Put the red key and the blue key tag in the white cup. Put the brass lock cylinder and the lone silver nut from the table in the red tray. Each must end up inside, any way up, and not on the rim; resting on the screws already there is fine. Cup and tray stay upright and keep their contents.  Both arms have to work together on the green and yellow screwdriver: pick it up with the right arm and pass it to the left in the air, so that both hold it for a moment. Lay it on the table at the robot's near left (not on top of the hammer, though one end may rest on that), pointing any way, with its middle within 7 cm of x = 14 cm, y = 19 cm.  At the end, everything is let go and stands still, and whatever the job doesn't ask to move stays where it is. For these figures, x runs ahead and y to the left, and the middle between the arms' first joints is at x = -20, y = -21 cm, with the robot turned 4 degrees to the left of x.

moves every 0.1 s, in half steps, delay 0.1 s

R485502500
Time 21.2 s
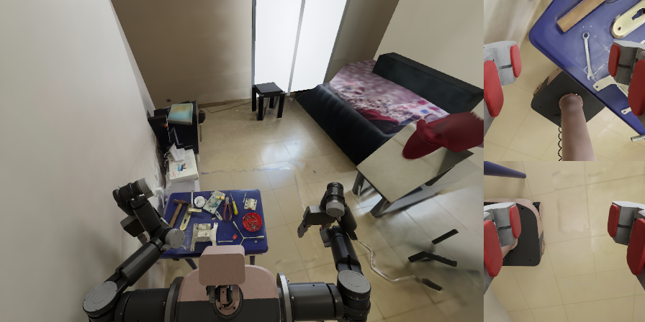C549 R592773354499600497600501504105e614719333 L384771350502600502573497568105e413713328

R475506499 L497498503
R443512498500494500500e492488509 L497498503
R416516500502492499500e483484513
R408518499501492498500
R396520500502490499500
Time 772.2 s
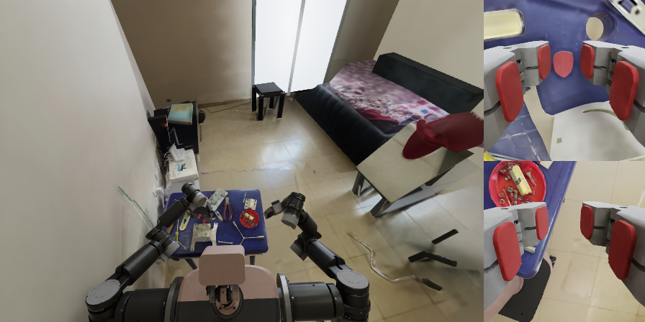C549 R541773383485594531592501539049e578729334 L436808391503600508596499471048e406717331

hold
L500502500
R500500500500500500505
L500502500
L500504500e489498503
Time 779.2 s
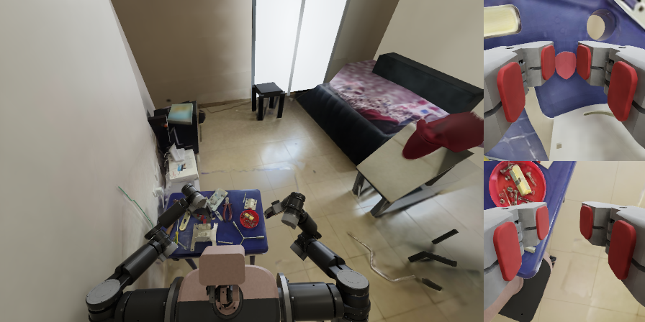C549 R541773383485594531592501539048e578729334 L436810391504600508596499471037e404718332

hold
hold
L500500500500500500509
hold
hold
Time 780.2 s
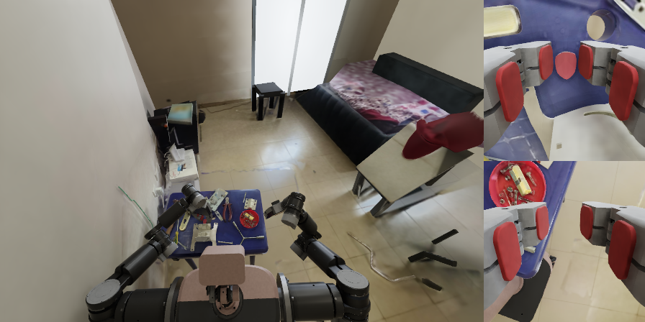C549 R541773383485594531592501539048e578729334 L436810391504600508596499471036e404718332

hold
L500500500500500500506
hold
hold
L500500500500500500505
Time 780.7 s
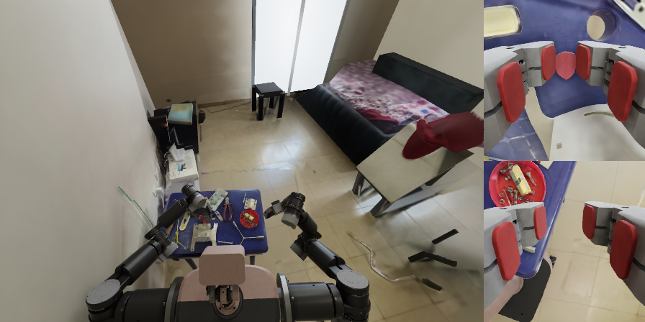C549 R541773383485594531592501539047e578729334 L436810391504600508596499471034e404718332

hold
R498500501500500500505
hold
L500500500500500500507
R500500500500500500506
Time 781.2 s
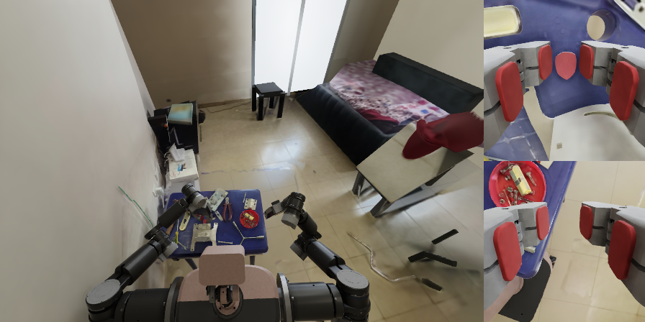C549 R541773383485594531592501539048e578729334 L436810391504600508596499471032e404718332

hold
L500500500500500500509
hold
hold
L500500500500500500509
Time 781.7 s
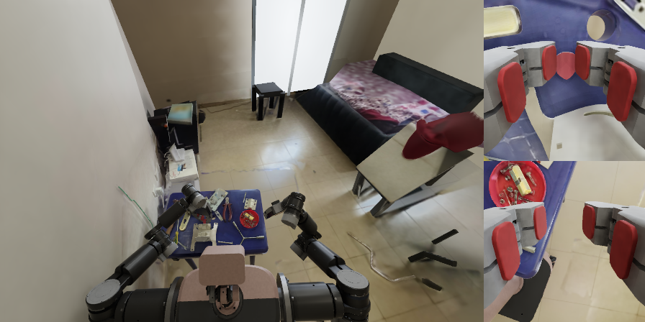C549 R541773383485594531592501539046e578729334 L436810391504600508596499471037e404718332

hold
R500500500500500500505
L500500500500500500508
hold
hold
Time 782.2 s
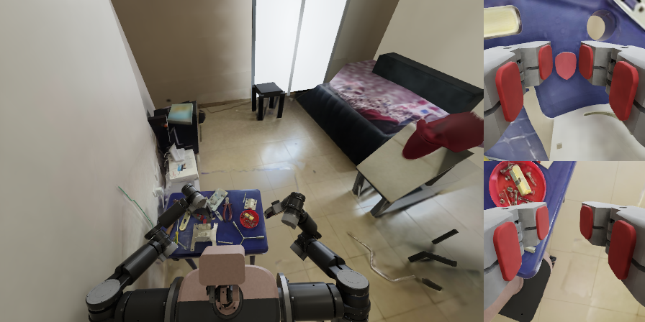C549 R541773383485594531592501539047e578729334 L436810391504600508596499471026e404718332

L500500500500500500508
hold
hold
L500500500500500500507
hold
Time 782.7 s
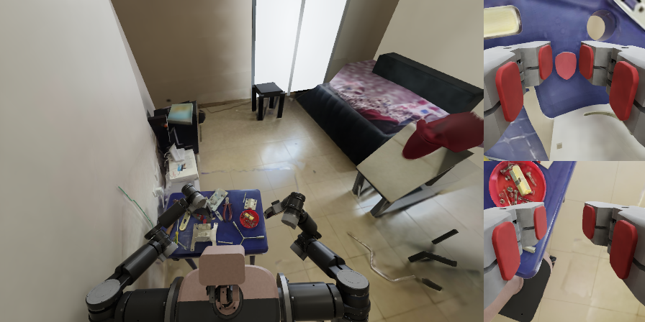C549 R541773383485594531592501539046e578729334 L436810391504600508596499471036e404718332

hold
R500500500500500500505 L500500500500500500505
hold
hold
L500500500500500500505
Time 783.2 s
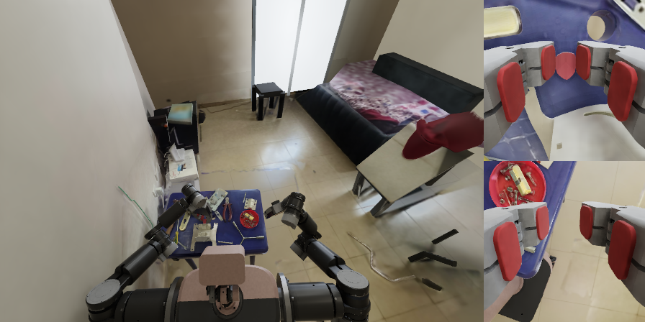C549 R541773383485594531592501539045e578729334 L436810391504600508596499471030e404718332

hold
hold
hold
hold
hold
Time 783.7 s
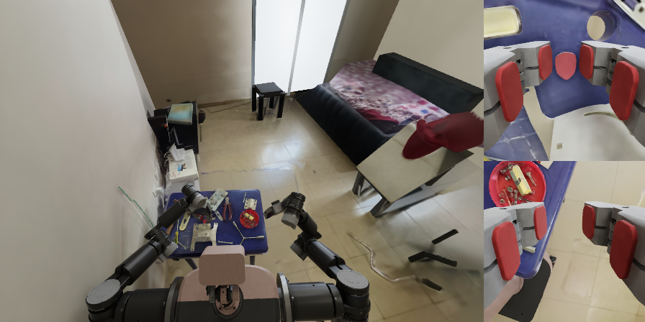C549 R541773383485594531592501539046e578729334 L436810391504600508596499471028e404718332

hold
R500500500500500500506
hold
hold
hold
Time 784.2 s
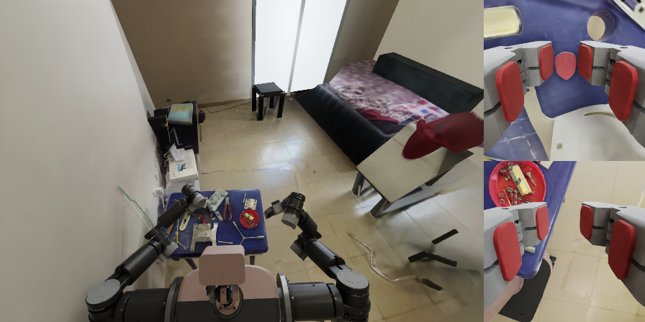C549 R541773383485594531592501539045e578729334 L436810391504600508596499471035e404718332

hold
hold
hold
hold
hold
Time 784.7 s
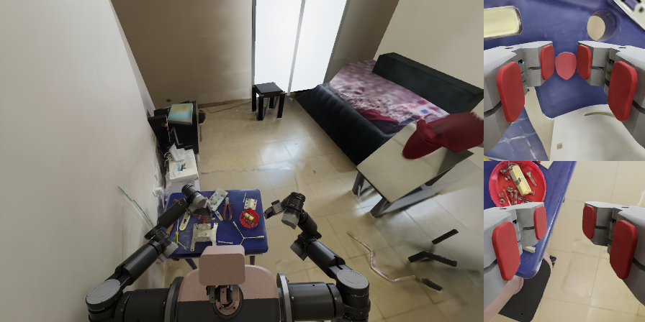C549 R541773383485594531592501539045e578729334 L436810391504600508596499471029e404718332

L500500500500500500507
R500500500500500500505
hold
L500500500500500500509
R500500500500500500505
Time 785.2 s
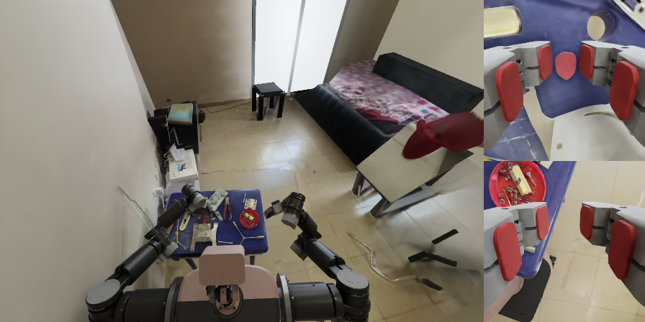C549 R541773383485594531592501539046e578729334 L436810391504600508596499471035e404718332

L500500500500500500490
L500502500
hold
hold
L500500500500500500505
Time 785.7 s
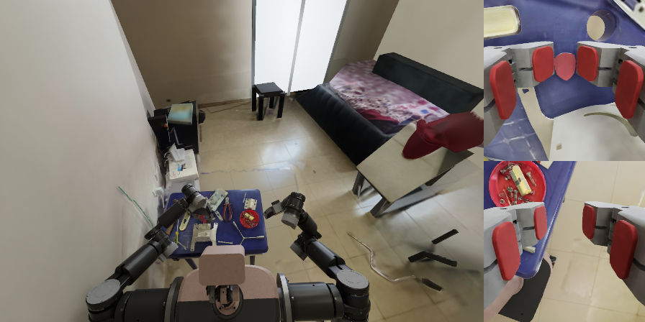C549 R541773383485594531592501539044e578729334 L436810391504600508596499471024e404719332

hold
hold
hold
hold
R500500500500500500505
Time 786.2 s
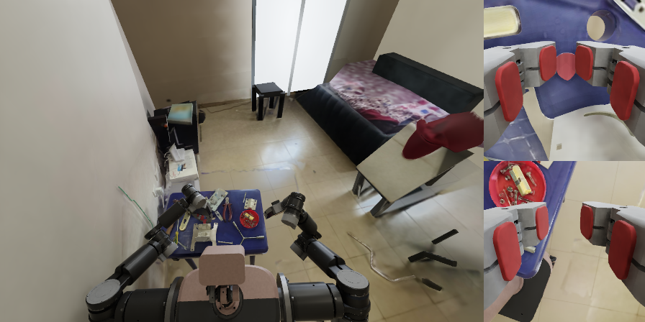C549 R541773383485594531592501539046e578729334 L436810391504600508596499471022e404719332

hold
hold
hold
hold
hold
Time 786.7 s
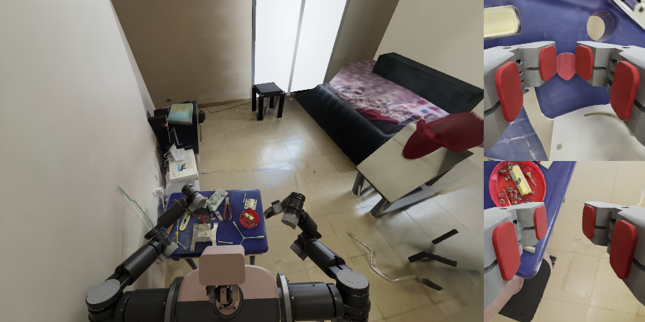C549 R541773383485594531592501539045e578729334 L436810391504600508596499471022e404719332

hold
hold
hold
hold
hold
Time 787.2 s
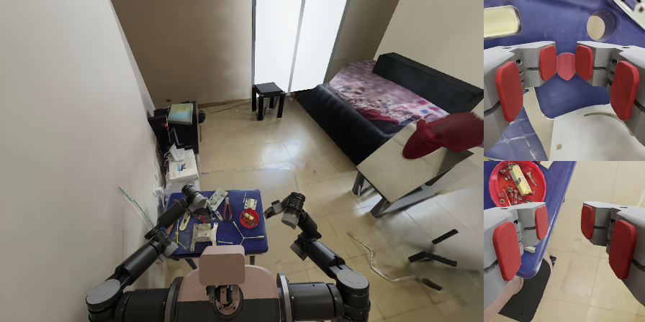C549 R541773383485594531592501539047e578729334 L436810391504600508596499471022e404719332

hold
hold
R500500500500500500505
hold
hold
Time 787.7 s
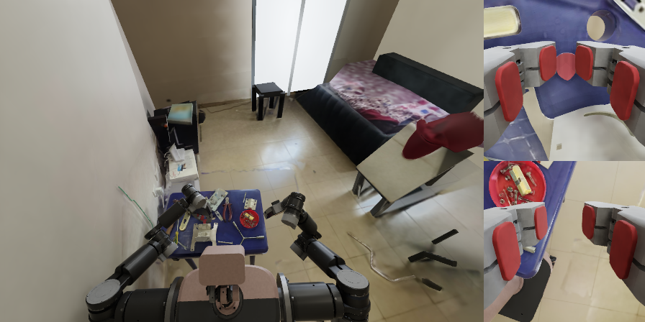C549 R541773383485594531592501539043e578729334 L436810391504600508596499471022e404719332

R500500500500500500505
hold
hold
hold
hold
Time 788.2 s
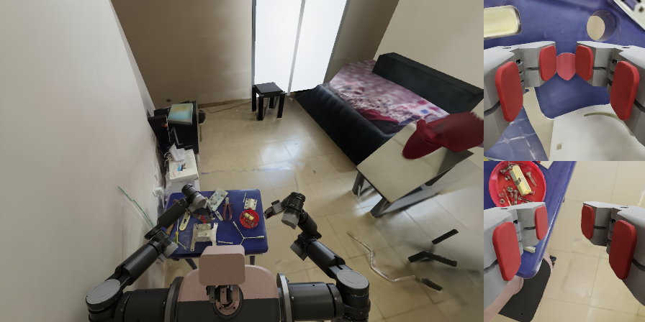C549 R541773383485594531592501539049e578729334 L436810391504600508596499471022e404719332

hold
hold
R499500498500500500505
hold
hold
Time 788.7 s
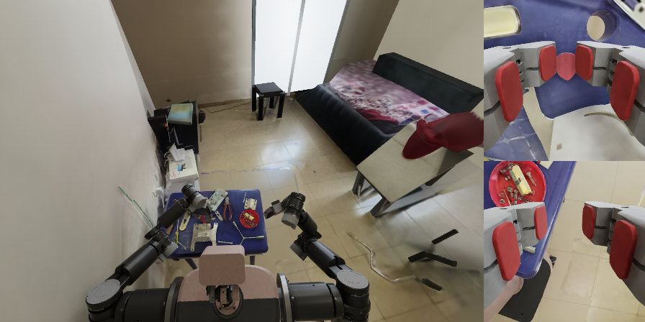C549 R541773383485594531592501539045e578729334 L436810391504600508596499471022e404719332

hold
hold
hold
hold
R500500500500500500505
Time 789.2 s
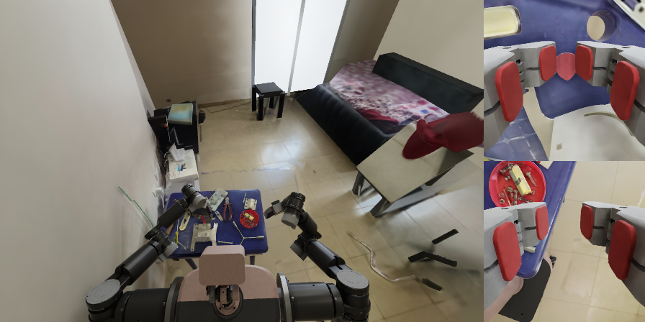C549 R541773383485594531592501539046e578729334 L436810391504600508596499471022e404719332

hold
hold
R500500500500500500505
hold
hold
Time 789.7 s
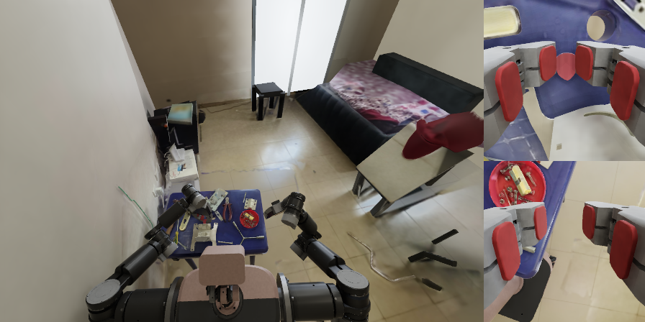C549 R541773383485594531592501539043e578729334 L436810391504600508596499471022e404719332

hold
hold
hold
hold
R500500500500500500505
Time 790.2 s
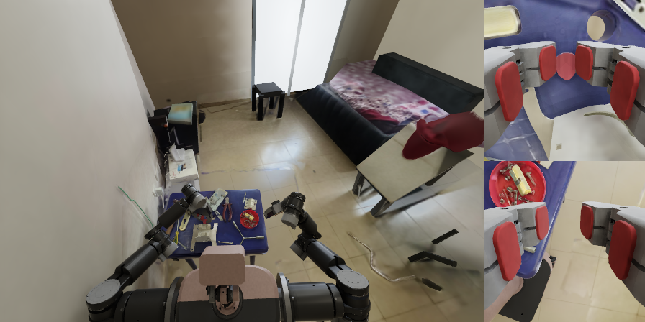C549 R541773383485594531592501539048e578729334 L436810391504600508596499471022e404719332

hold
hold
hold
hold
hold
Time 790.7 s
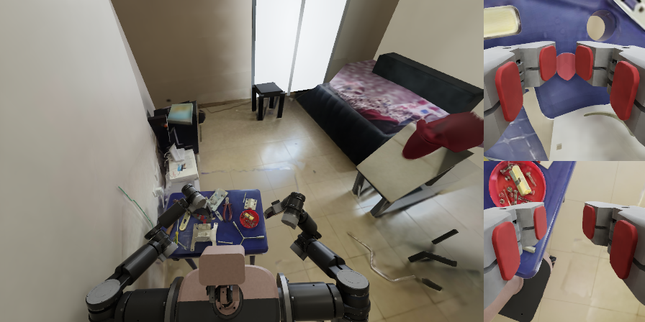C549 R541773383485594531592501539044e578729334 L436810391504600508596499471022e404719332

hold
hold
hold
hold
R500500500500500500505
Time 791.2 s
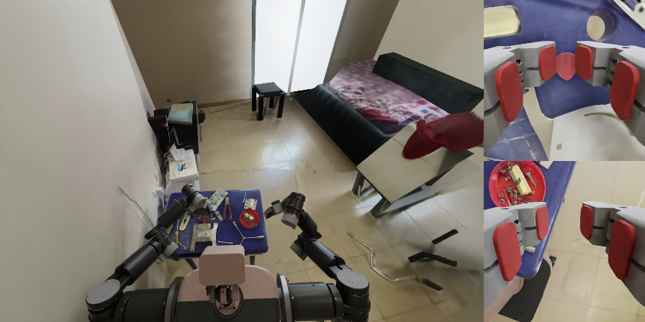C549 R541773383485594531592501539049e578729334 L436810391504600508596499471022e404719332

hold
hold
hold
hold
hold
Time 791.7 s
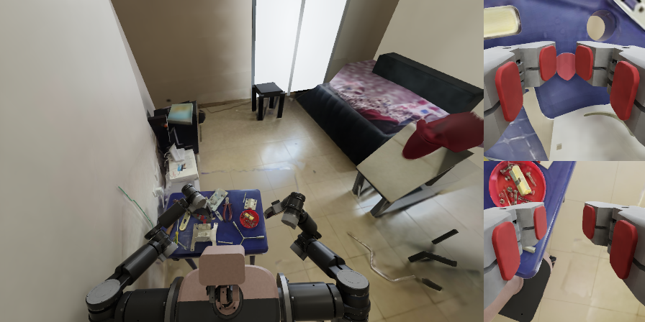C549 R541773383485594531592501539045e578729334 L436810391504600508596499471022e404719332

hold
hold
hold
hold
hold
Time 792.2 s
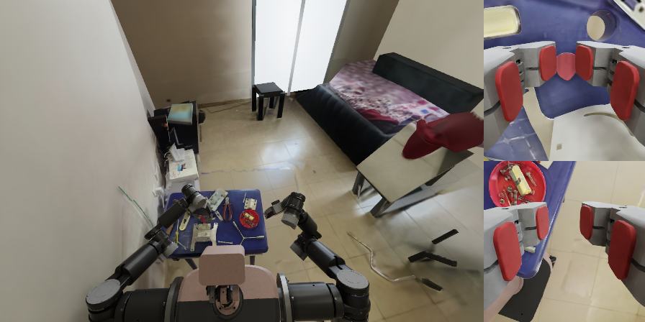C549 R541773383485594531592501539048e578729334 L436810391504600508596499471022e404719332

L500502500
hold
hold
L500502500
hold
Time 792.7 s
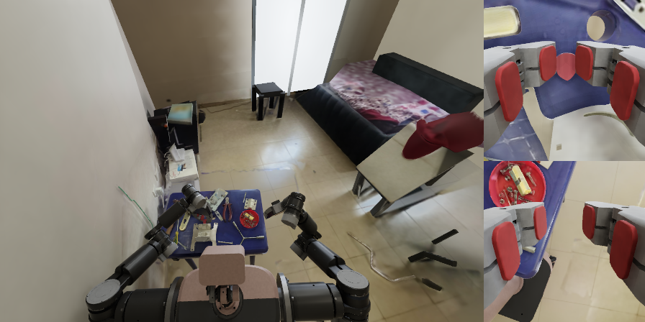C549 R541773383485594531592501539047e578729334 L437810391504600509596499471022e404719332

hold
R500500500500500500505
hold
hold
R500500500500500500505
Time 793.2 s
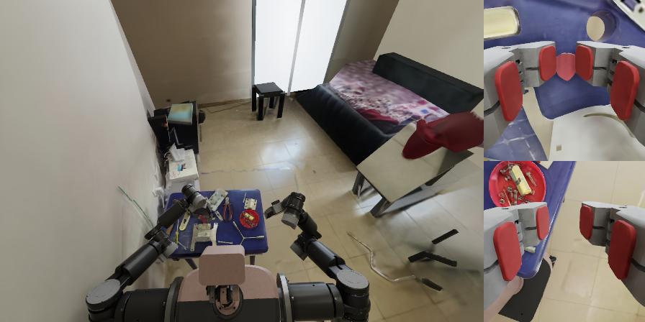C549 R541773383485594531592501539048e578729334 L437810391504600509596499471022e404719331

hold
hold
hold
hold
hold
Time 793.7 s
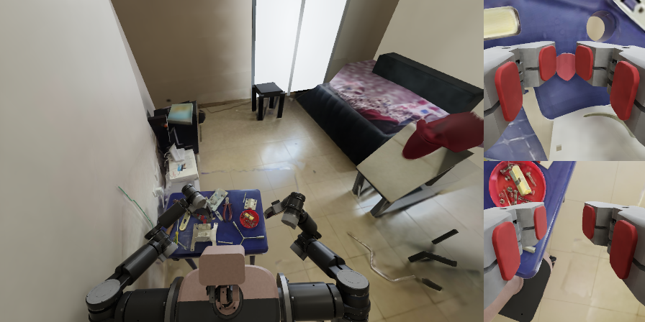C549 R541773383485594531592501539047e578729334 L437810391504600509596499471022e404719331

hold
R500500500500500500505
hold
hold
hold
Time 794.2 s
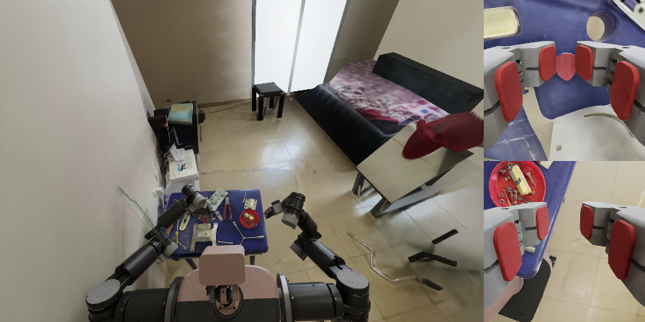C549 R541773383485594531592501539046e578729334 L437810391504600509596499471022e404719331

hold
hold
hold
R500500500500500500505
hold
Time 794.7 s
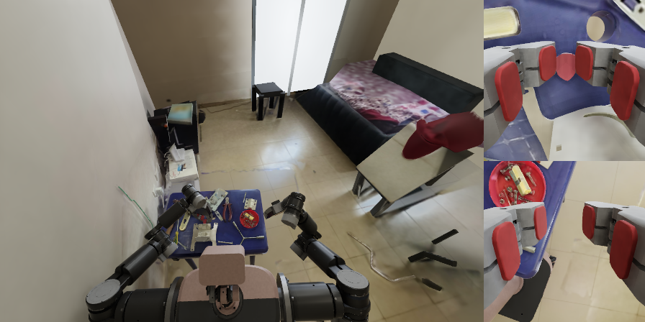C549 R541773383485594531592501539047e578729334 L437810391504600509596499471022e404719331

hold
R500500500500500500505
hold
hold
hold
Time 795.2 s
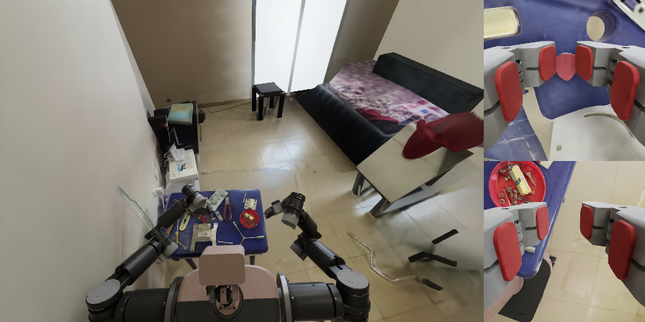C549 R541773383485594531592501539046e578729334 L437810391504600509596499471022e404719331

hold
hold
hold
R500500500500500500505
hold
